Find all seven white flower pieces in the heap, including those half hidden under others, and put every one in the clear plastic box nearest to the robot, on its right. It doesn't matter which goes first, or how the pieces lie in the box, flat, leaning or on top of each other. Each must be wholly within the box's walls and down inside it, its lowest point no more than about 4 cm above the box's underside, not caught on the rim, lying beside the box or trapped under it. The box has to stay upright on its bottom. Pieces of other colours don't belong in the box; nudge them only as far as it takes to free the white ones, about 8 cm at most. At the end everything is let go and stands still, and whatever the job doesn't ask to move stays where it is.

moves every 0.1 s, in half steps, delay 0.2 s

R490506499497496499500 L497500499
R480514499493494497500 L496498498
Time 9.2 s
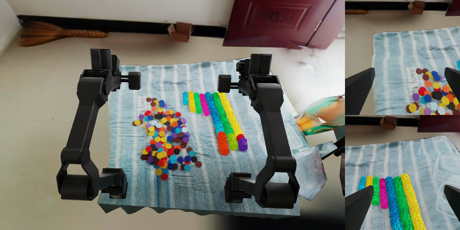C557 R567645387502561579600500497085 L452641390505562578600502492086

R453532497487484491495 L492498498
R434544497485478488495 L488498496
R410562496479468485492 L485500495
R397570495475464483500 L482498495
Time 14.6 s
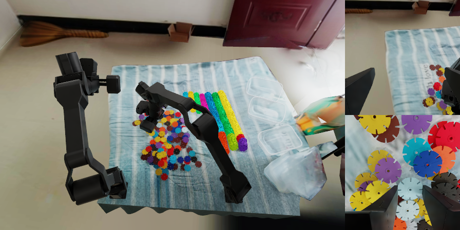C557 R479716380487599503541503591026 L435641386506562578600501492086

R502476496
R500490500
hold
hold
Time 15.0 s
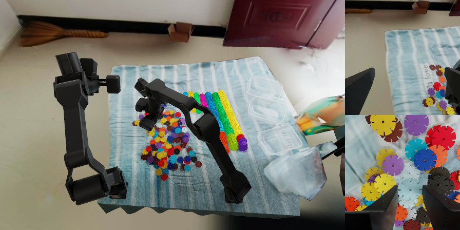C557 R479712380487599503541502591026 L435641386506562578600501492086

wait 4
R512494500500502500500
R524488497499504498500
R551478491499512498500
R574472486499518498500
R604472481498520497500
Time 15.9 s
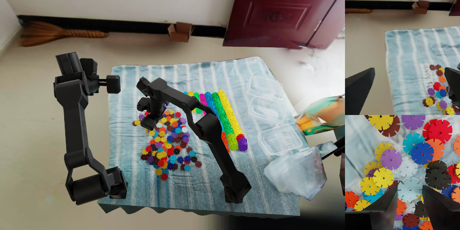C557 R484709379488599503544503590026 L435641386506562578600501492086

R622474476498522497500
R631480475498522497500
R631486475498520497500
R631490475498520497500
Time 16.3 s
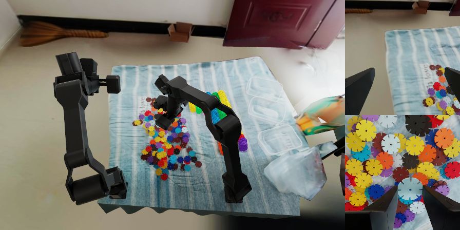C557 R507703375490599503558503581026 L435641386506562578600501492086

R632488477499522498500
R631488475499522498500
R633490474496524498500
R635490473496524498500
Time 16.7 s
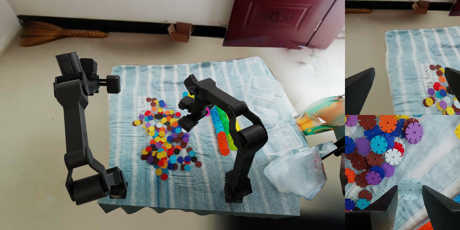C557 R533700370492600504570503572026 L435641386506562578600501492086

R633490474498522497500
R631490475498522497500
R632490472498522497500
R633490474498522497500
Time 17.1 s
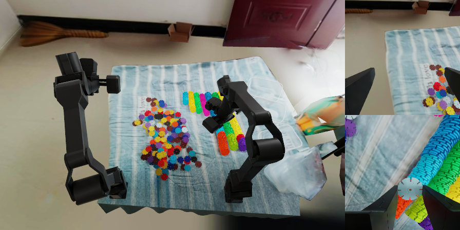C557 R560698365494600503580503559026 L435641386506562578600501492086

R633492474496522498500
R631490475496522498500
R631492475498522497500
R631496475498522497500
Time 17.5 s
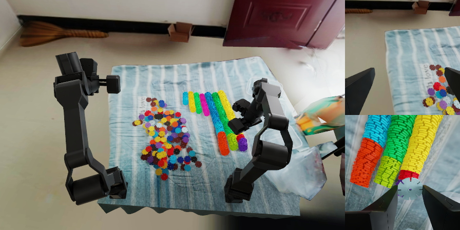C557 R587696360495600502589504546026 L435641386506562578600501492086

R633500474498522497500
R619528478498520497500
R606556480496518498500
R559580488497510499500
